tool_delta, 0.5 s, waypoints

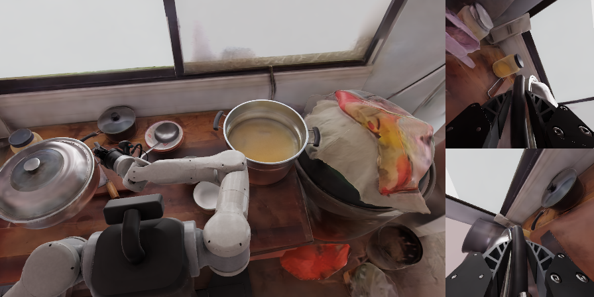R -482 831 602, -79 22 57, 41 89 22, 22. L -830 837 406, 1 25 97, 42 -88 23, 22. Camera 1073, 0 80 60, 100 0 0

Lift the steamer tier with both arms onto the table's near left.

R345492491505490497478 L505399362504510495478
